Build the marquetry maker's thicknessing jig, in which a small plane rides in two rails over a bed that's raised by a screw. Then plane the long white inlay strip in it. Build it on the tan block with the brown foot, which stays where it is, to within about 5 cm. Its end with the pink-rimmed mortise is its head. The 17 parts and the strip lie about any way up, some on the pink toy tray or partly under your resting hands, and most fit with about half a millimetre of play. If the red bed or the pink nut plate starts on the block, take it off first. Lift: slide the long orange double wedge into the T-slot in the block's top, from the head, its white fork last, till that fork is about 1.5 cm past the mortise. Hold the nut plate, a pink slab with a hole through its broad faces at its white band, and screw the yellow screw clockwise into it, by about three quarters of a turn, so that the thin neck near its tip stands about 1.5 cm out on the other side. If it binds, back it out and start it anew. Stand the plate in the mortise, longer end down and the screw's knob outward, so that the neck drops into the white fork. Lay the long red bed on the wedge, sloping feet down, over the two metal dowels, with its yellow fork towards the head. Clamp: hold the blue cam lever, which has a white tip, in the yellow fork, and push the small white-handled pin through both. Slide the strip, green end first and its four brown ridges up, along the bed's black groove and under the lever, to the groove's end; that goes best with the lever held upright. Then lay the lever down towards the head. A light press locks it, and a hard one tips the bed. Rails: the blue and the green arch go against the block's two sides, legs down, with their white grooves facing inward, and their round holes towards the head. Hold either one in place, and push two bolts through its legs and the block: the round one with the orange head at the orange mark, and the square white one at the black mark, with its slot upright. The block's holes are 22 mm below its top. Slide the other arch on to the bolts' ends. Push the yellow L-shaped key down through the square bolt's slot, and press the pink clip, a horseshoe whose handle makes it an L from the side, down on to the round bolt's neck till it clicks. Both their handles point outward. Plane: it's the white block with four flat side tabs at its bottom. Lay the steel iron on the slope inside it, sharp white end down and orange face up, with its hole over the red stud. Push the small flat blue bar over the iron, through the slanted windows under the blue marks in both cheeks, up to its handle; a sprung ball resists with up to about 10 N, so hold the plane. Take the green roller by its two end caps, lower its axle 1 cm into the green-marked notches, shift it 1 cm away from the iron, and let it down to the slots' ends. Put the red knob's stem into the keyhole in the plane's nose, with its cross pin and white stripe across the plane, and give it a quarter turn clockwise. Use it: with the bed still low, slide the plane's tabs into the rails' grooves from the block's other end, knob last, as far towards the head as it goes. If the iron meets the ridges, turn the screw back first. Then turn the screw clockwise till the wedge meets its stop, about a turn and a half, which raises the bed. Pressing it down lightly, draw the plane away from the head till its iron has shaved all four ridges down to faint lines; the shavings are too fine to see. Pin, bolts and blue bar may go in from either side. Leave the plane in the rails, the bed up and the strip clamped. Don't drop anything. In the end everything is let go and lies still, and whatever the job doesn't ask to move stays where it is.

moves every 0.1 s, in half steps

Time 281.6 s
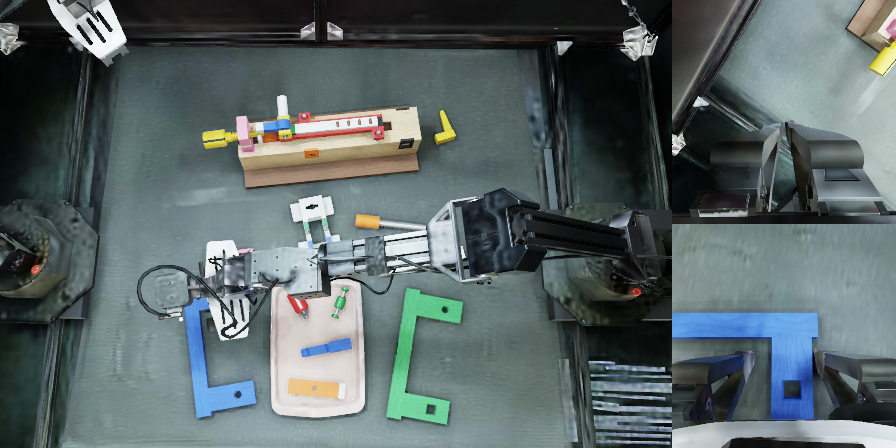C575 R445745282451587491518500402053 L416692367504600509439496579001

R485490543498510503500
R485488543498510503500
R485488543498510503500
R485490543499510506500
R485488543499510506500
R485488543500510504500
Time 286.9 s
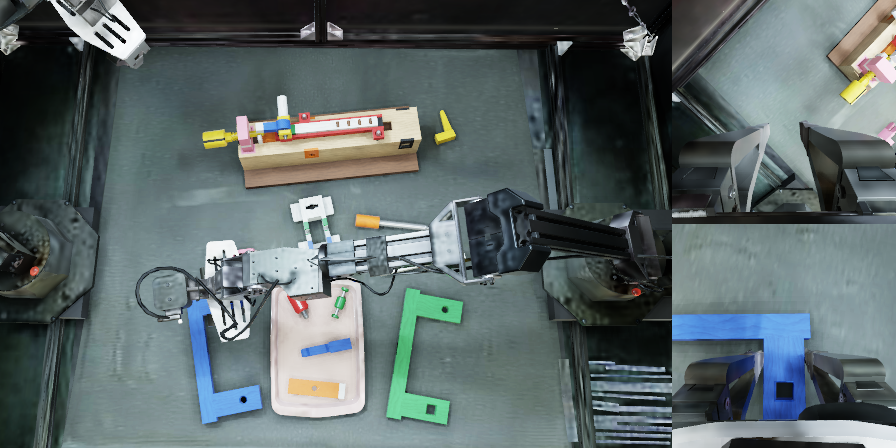C575 R447741280454588492520501402036 L425691364514599509423505564025

R478410449505486515490 L535504474494484487500
R479406435506482518490 L534504476494480487500
R480398426506480520490 L538502472492478486500
R483410440506484518490 L531504477494486491500
R486406442506486518490 L528504477494488491500
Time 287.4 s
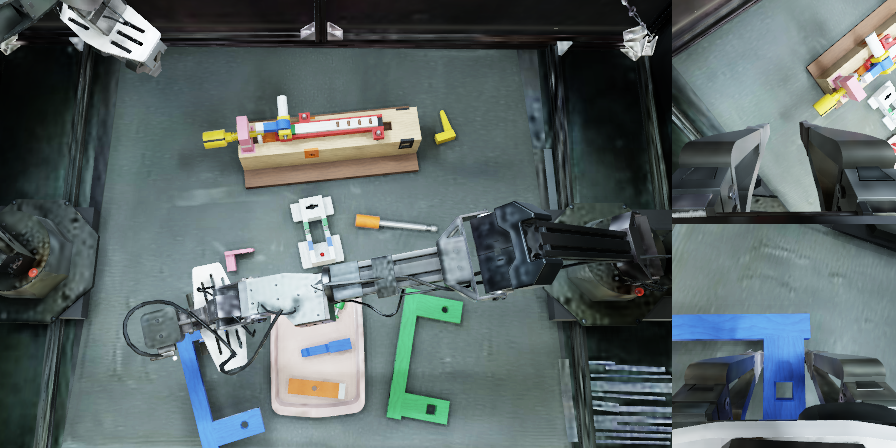C575 R445732270450586491530507405036 L431691360521597508415515551025

R491402443507486519490 L530504474493484489500
R492392436509484520490 L535502470491480488500
R491404445506486518490 L529502476494486491500
R497402444506488518490 L526502476494486491500
R500396446507488519490 L527502475492482490500
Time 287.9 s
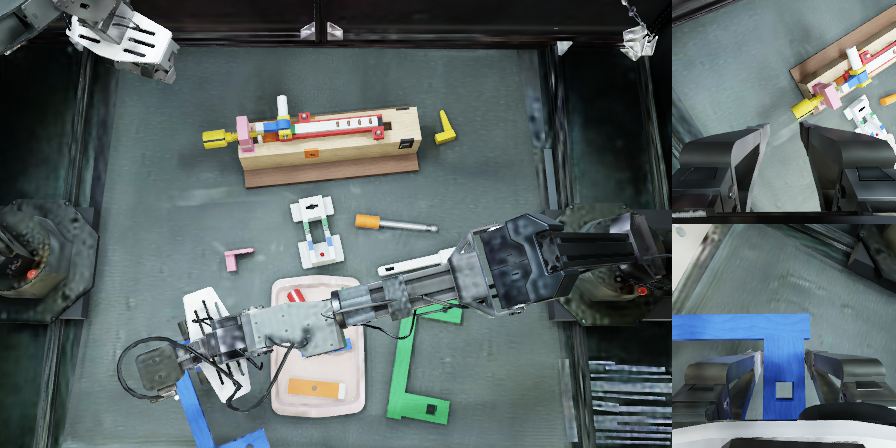C575 R445721260445583492537516409036 L437691356528596507410523537025

R502386443507488519490 L532502471490480486500
R503398450503490518490 L527502475492488490500
R508398453503492518490 L525504475491486492500
R514392459506494520490 L527504472489482491500
R518386459509496520490 L531502469488480488500
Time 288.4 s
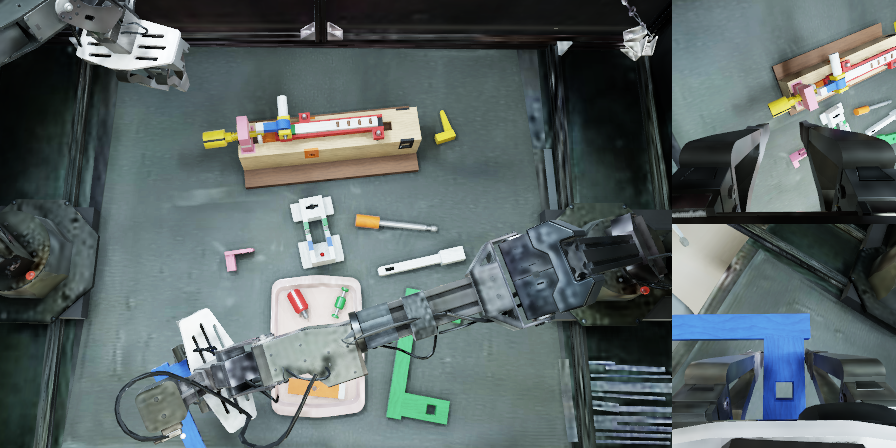C575 R447706252438578494541525412036 L442690352535594505408533521025

R519406462505496515490 L525502475491488492500
R524410468506498513490 L524504473491486492500
R530400478508502517490 L526504469487482490500
R533392485509504520490 L529502468486480489500
R540394492509506520490 L532500463482476487500
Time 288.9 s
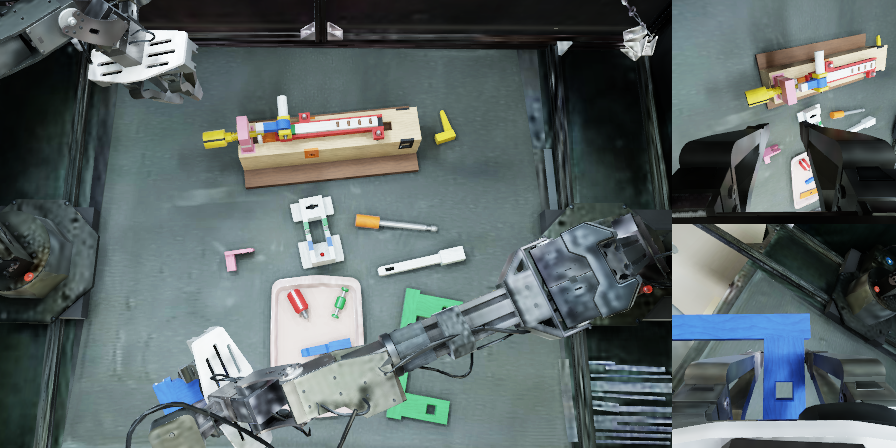C575 R452692248432573500537535414036 L448690347541591504409541502025

R547400503510510518490 L535502458480472487500
R534422507506508513490 L527502467485482491500
R534434514504510512490 L525504466485482491500
R535442524504514512490 L529504464480474487500
R535444526504514512490 L533502457475470487500
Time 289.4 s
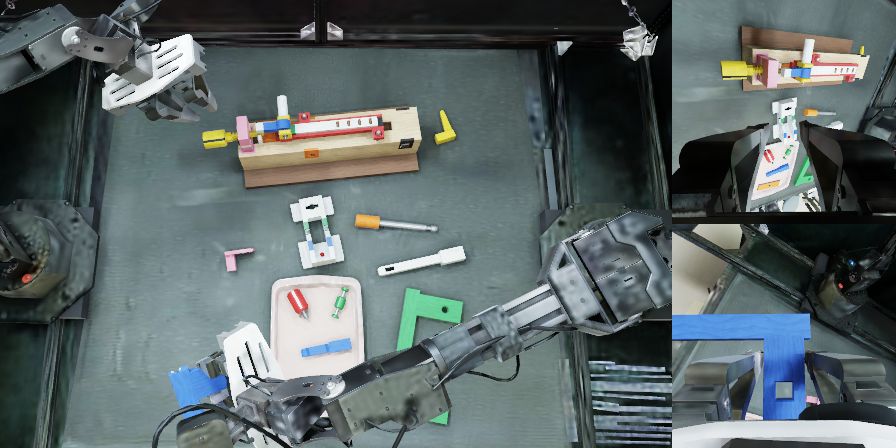C575 R459681252427568511526542413036 L454689341549587501415548477025

R531448522504512512490 L534502453472470488500
R528460520504510509490 L531502453472470488500
R527462521504510509490 L530502455472470488500
R525466525504512509490 L528504454470470488500
R526466526503512511490 L527504456469472490500
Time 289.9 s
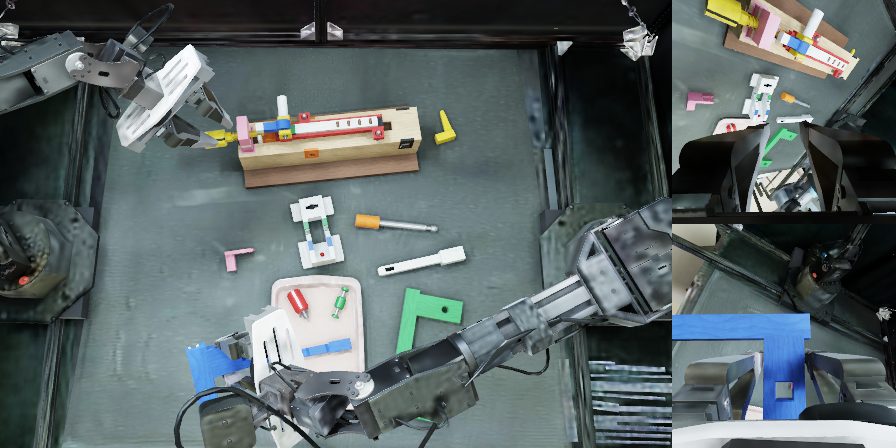C575 R465677258426564520516546413036 L461688333558582497431547446025

R526470526502512508490 L525506456469472490500
R526472526502512508490 L522504457468472492500
R527476528502514508490 L520506456468472492500
R526480530504514509490 L520508456466472493500
R527480533503514511490 L519508458466472493500
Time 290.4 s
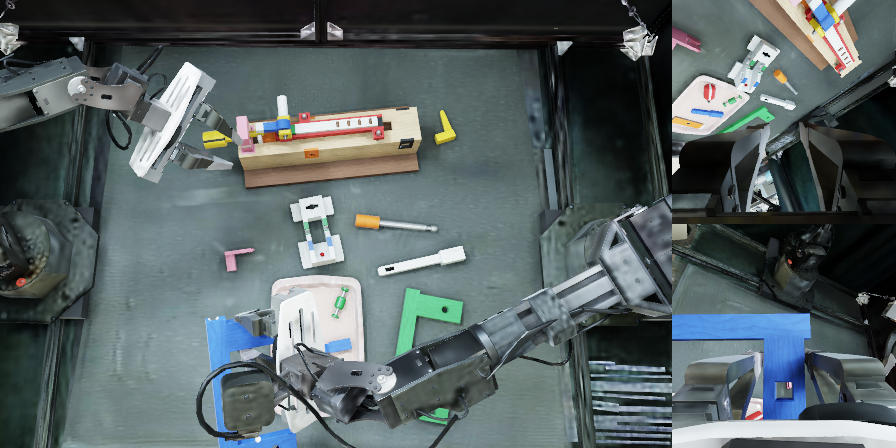C575 R470676265426561529504548412036 L466687325565576493451535420025

R528482531504514509490 L518508459465472495500
R528482534504514509490 L515510460465472495500
R527488536504516509490 L515510457464474497500
R528488538503516511490 L514512459464474497500
R529492541505518510490 L512512461463474496500
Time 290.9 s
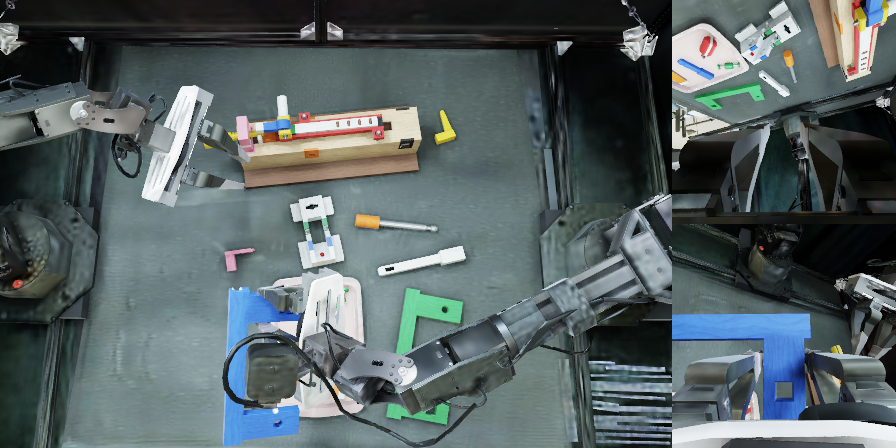C575 R476676274427556540491549413036 L469687318570571490472514405025

R528492543505518510490 L512514461462474497500
R529496544505518510490 L511512460461474499500
R532496548504520512490 L510514461462474500500
R532500550506520513490 L508514460462476500500
R532502555506522513490 L507516462461476502500
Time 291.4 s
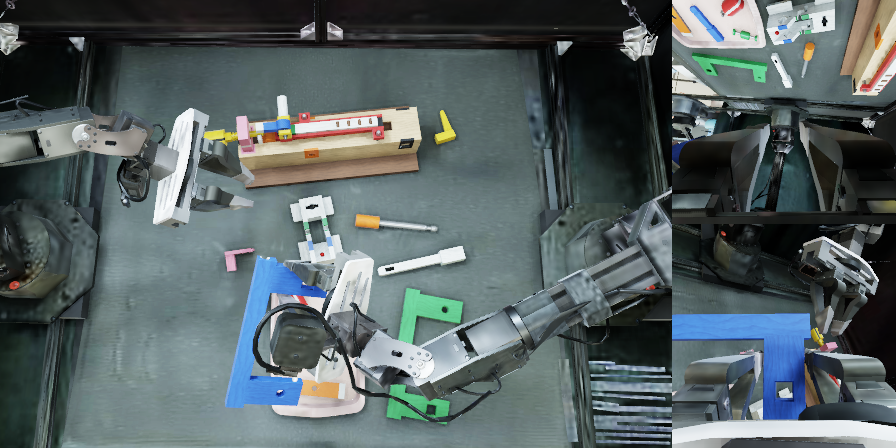C575 R482679283430550551475550417036 L471688311574566487494486401025

R532502555508522514490 L506518464461474502500
R533506560508524514490 L506518464461474502500
R536508560508524517490 L506518464460474504500
R538508564509526520490 L503520464460476504500
R538510564509526520490 L503520464460476504500
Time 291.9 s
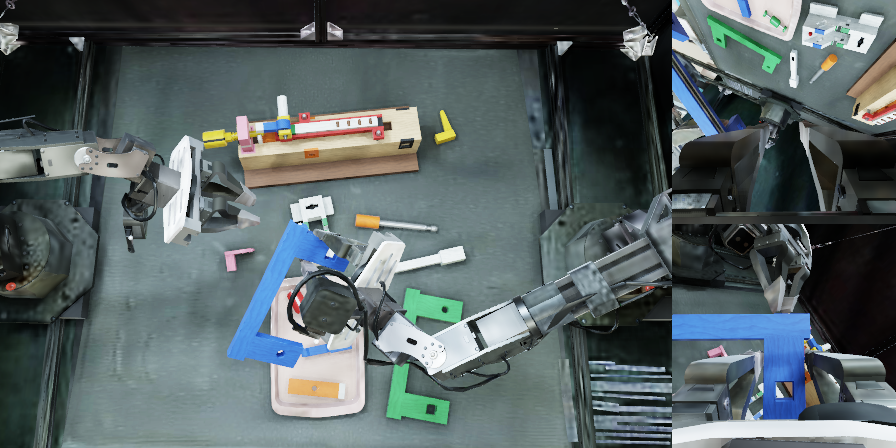C575 R490683295436541565455548425036 L473689305577562484514459410025

R542512568512528522490 L501520468464478506500
R543512567514528523490 L501520472469482504500
R532506550513520517490 L499518478478488505500
R529502541512516519490 L499516486486494503500
R526502537512514519490 L497512489493498503500
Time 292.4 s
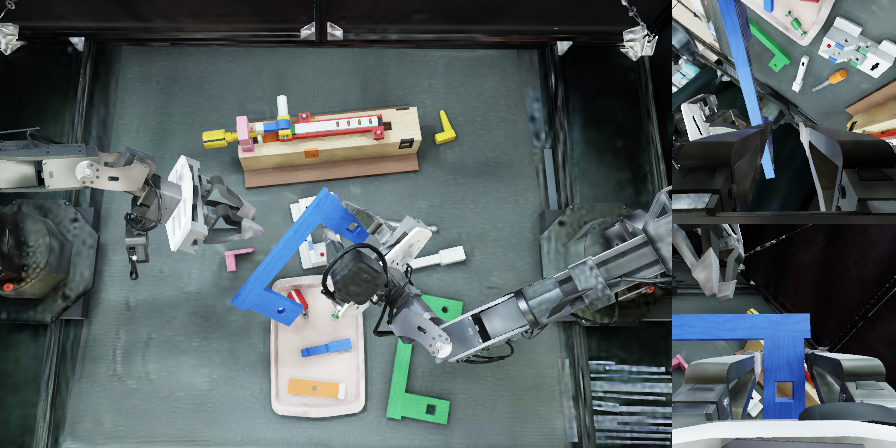C575 R498687305442528577437544436036 L474690302578560483524446420025

R525502536510514518490 L498514492
R519502530510512514490 L496512491
R511502521510510511490 L496514491
R510502518509508508490 L496514491
R509506515509508508490 L496514491
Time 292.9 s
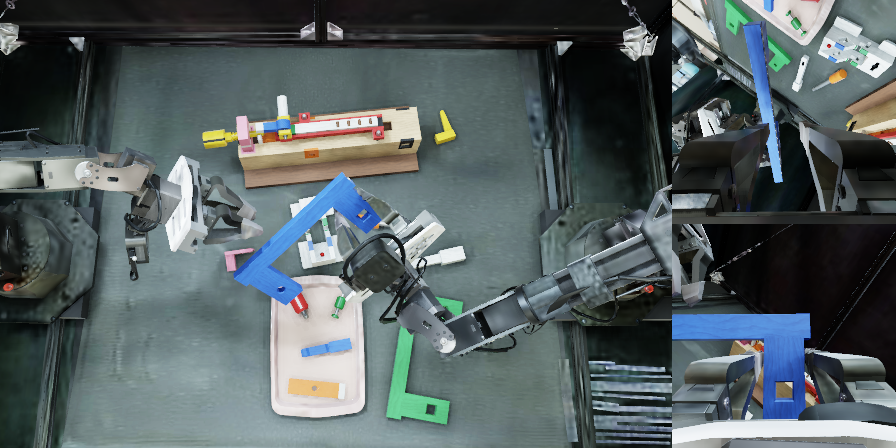C575 R502687310445520581428539442036 L473690302579560484525446420025

R509508515511508509490 L498514492
R509508515511506509490 L498514492
R509508515509506508490 L498512492
R508508514509506508490 L498512492
R504506509508504502490 L496514491
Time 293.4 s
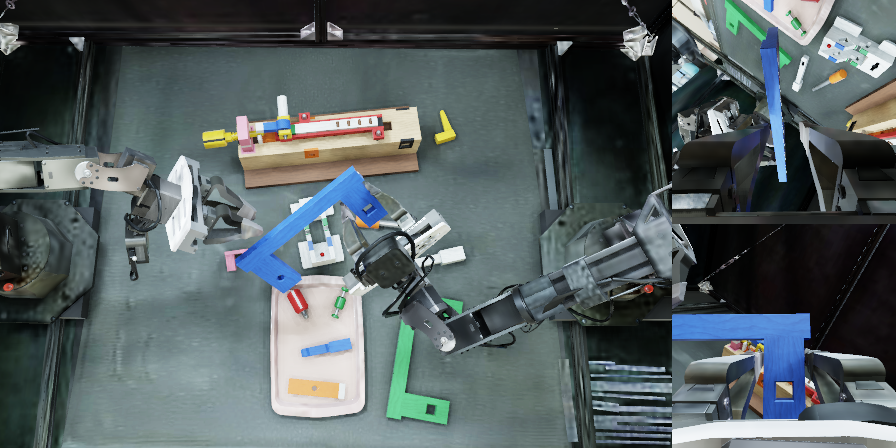C575 R504688313448514584424536446036 L473690302579560483525446420025

R500504507507504500490 L496514491
R498504503506502499490 L498512492
R498502503 L498512492
R498502503 L498512492
R498502503 L498512492
R498502503 L498512492
R498502503 L498512492
R498502503 L499512494
